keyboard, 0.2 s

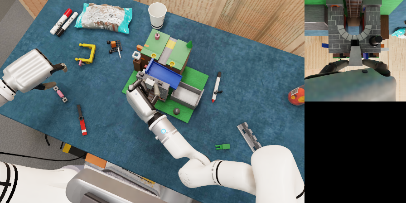R -8 620 257, 39 35 85, -91 -1 42, 27, tips -4 72 125, -2 123 132, -9 86 77, -27 86 72, -46 90 69. L -293 581 263, 28 93 25, 69 -38 62, 46, tips -2 63 135, -1 130 143, 10 86 85, 28 87 81, 46 93 78. Camera 767, 0 95 30, 100 0 0

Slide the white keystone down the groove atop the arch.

R> x27 L> z8
